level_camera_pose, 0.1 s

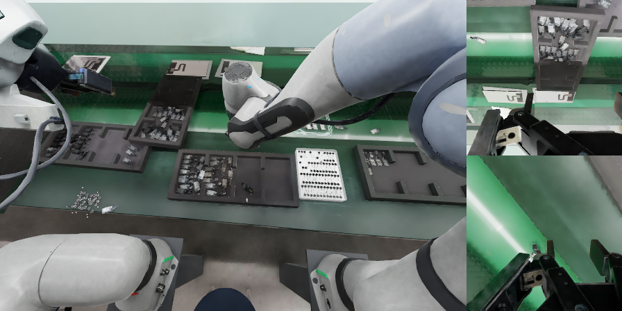R 7 638 448, 2 99 17, -66 14 -74, 44. L -330 303 334, 5 86 51, -100 2 8, 88. Camera 704, -3 88 47, 100 3 0
R502659362502599517434514426044 L418576334505586551400502508088

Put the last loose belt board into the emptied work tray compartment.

R499667372502598520434516427044
